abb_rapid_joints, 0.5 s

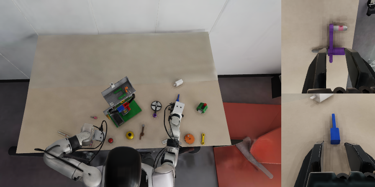R joints -28 -15 -14 15 14 35 -8, 408 -252 16, 84 -18 -51, -22 -98 -2, 29. L joints 102 129 88 -34 -3 54 -72, 170 243 53, -14 21 -97, -99 3 15, 24. Camera 26 -43 1092, 38 1 -92, 4 -100 1
T_ROB_R: MoveAbsJ [-28.1,-15.1,-13.6,14.9,14.5,34.8,-7.6], vmax, fine, tool0;
T_ROB_R: g_MoveTo 29.1;
T_ROB_L: MoveAbsJ [101.8,128.7,88.2,-34.0,-3.3,53.9,-72.0], vmax, fine, tool0;
T_ROB_L: g_MoveTo 24.0;

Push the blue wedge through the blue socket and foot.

T_ROB_R: MoveAbsJ [-32.1,-16.0,-13.3,23.9,13.1,29.4,-6.3], vmax, fine, tool0;
T_ROB_R: g_MoveTo 30.0;
T_ROB_L: g_MoveTo 24.6;
